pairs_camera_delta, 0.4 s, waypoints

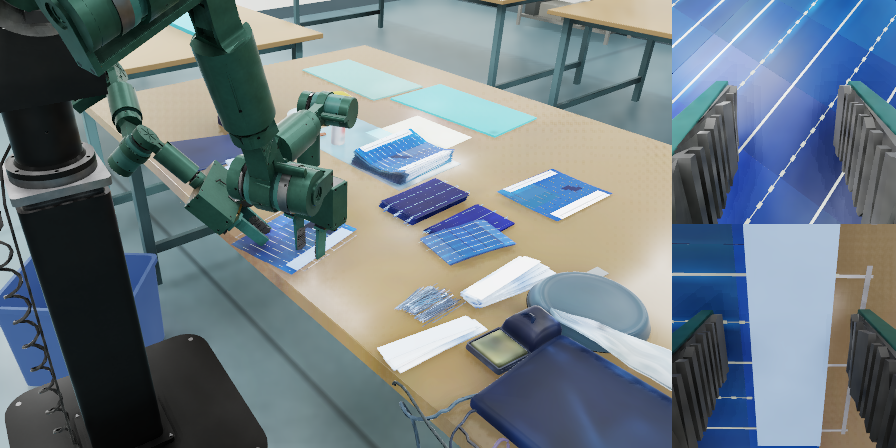R -52 46 1197, -1 85 52, 79 32 -52, 44. L -154 19 1237, 70 62 35, -4 52 -85, 34. Camera 681, 0 -86 -52

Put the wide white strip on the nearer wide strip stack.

R: position x=+0 y=-1 z=+2 rotation rx=+0.2 ry=+0.4 rz=+0.4 grip=-1 | L: grip=-1
